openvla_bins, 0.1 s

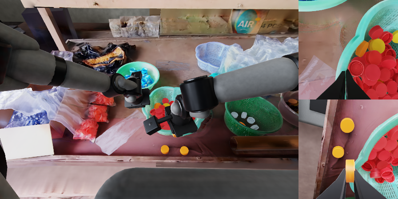R 97 111 506, 6 64 77, -27 -73 63, 10. L -20 15 650, 32 25 91, 95 -12 -30, 1. Base. Camera 564, 0 -69 -72

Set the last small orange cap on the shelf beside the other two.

125 140 123 134 123 116 15 128 128 128 128 128 128 0 128 128 128
